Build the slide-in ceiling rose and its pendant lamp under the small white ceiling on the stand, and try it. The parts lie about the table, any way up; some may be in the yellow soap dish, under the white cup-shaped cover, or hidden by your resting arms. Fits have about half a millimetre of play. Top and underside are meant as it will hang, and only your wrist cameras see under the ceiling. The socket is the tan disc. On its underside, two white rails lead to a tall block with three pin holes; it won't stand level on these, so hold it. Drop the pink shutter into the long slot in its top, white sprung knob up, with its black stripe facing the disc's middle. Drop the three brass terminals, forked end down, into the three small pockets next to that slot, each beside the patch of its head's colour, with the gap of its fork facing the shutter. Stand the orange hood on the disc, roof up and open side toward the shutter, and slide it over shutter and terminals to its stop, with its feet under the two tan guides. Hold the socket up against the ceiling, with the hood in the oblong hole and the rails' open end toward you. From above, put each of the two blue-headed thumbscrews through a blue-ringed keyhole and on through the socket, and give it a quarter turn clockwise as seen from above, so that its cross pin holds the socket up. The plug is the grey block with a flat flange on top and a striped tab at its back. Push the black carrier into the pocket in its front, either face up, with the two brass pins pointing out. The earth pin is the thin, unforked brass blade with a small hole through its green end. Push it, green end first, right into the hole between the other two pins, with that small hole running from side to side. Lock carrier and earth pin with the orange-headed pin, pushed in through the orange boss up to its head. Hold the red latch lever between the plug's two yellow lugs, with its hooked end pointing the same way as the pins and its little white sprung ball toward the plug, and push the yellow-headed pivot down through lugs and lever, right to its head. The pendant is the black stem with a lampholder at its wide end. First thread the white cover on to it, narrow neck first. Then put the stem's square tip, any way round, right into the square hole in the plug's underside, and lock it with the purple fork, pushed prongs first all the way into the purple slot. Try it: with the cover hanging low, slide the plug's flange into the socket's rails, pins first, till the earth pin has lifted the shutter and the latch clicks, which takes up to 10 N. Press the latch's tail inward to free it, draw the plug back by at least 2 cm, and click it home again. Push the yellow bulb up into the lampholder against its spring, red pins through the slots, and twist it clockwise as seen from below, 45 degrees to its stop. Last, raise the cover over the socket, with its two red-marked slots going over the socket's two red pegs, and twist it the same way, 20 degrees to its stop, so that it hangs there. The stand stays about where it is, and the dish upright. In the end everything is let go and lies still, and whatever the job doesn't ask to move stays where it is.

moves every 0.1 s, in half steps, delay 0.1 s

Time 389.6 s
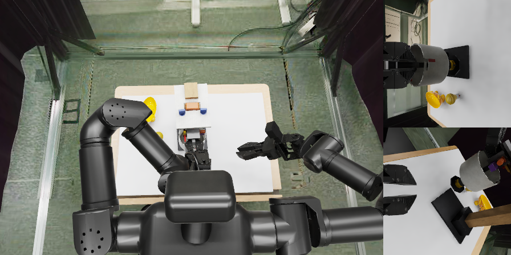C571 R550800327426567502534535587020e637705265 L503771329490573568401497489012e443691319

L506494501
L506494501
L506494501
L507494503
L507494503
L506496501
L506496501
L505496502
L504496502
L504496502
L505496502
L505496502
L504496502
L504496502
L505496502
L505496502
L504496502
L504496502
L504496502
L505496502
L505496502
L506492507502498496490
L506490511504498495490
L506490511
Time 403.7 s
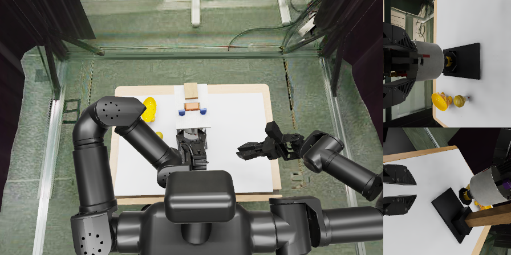C571 R550800327426567502534535587020e637705265 L500771339492570571400498491053e440683318

L496500514
L496498514
L497498516
L498498514
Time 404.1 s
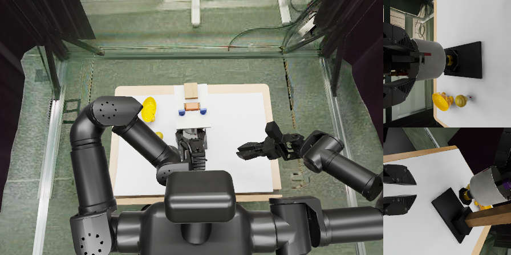C571 R550800327426567502534535587020e637705265 L499771341492570571400498491053e438683317

L499498508
L498498504
L498498504
hold
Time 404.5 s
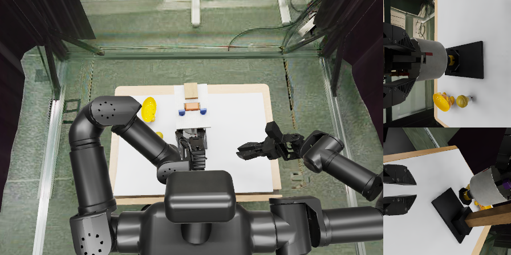C571 R550800327426567502534535587020e637705265 L499771342492570571400498491053e437683317

hold
hold
L503498503501500498468
L505498504501500498468
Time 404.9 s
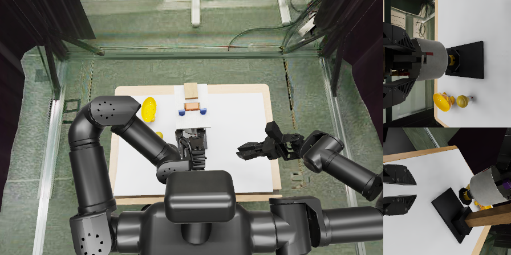C571 R550800327426567502534535587020e637705265 L499771342493570571400498491051e437683317

L503500503501500498475
L501500503501500498490
L501500503501500498490
L502500501500500500490
